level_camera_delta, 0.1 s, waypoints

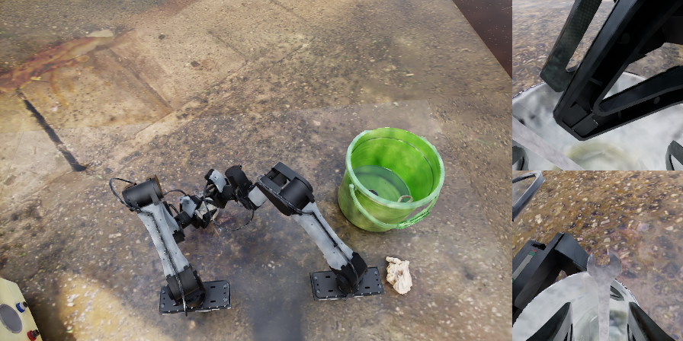R -213 1037 516, -89 43 13, 27 29 92, 35. L -218 1084 501, 64 30 71, 74 -2 -67, 88. Camera 1161, -2 86 52, 100 2 0

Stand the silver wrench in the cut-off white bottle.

R540460490501500502502 L501500500500500500493
